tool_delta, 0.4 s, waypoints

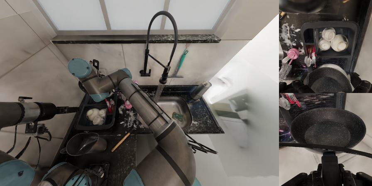R -328 405 458, -31 69 65, -90 -44 4, 37. L -403 429 188, -1 89 46, -100 0 -2, 88. Camera 853, 0 82 58, 100 0 0

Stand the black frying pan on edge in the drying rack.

R565486580512500493463
